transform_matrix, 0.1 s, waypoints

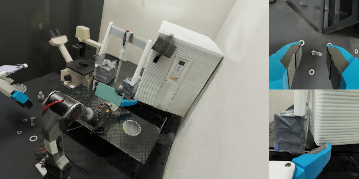R 517 -300 213, 100 -5 -6, -5 -100 1, 157. L 167 96 119, 43 -32 -85, -3 -94 34, 44. Camera -242 -525 782, 82 19 -54, 38 -88 27
right matrix: 0.062 -0.049 0.997 0.517 0.007 -0.999 -0.050 -0.300 0.998 0.010 -0.061 0.213; gripper: 0.157
left matrix: 0.902 -0.029 0.430 0.167 0.121 -0.940 -0.318 0.096 0.413 0.339 -0.845 0.119; gripper: 0.044

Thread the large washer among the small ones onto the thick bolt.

right matrix: 0.060 -0.049 0.997 0.517 0.008 -0.999 -0.049 -0.300 0.998 0.011 -0.060 0.214
left matrix: 0.914 -0.070 0.400 0.129 0.088 -0.928 -0.362 0.058 0.397 0.366 -0.842 0.119
